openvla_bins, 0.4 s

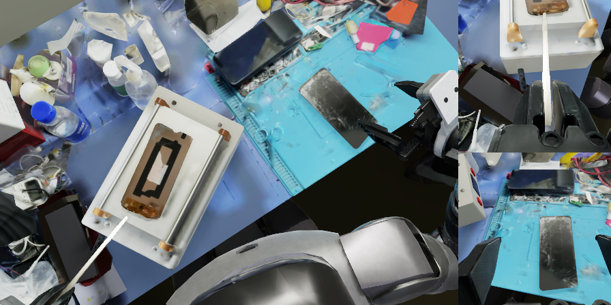R 228 -71 565, -58 -44 68, 73 -66 19, 81. L -231 195 536, 44 -48 76, 83 54 -14, 7. Camera 724, 0 -19 -98

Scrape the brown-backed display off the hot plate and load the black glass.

128 128 128 128 128 128 255 129 127 128 125 128 134 0
